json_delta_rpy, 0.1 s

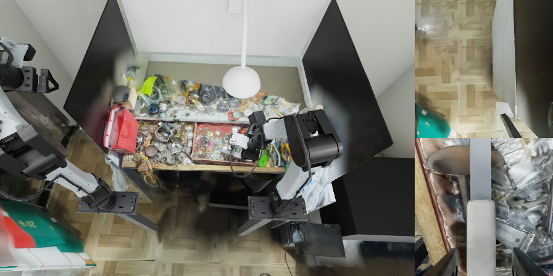R 238 -207 -35, 7 25 -97, 97 -23 0, 41. L 280 477 323, 48 0 -87, 1 -100 1, 98. Camera -167 -48 857, 47 0 -88, 3 -100 1

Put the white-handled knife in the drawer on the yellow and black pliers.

{"right": {"position": {"x": 0.2, "y": 0.8, "z": -2.5}}}
